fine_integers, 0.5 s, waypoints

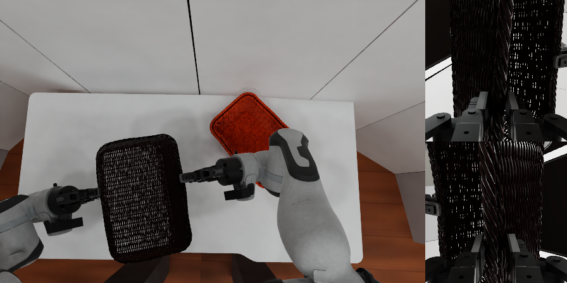R 433 23 326, -20 86 47, 10 -46 88, 18. L 388 239 322, 20 -84 50, 11 -48 -87, 15. Camera 403 -46 1101, 16 0 -99, 4 -100 0
43282,2350,32555,1715,-15216,-25234,1847,38827,23912,32178,-1743,14722,-25400,1499

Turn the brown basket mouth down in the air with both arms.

43313,2876,32264,1803,-15482,-25022,78,39329,23768,32556,-1917,14841,-25346,1
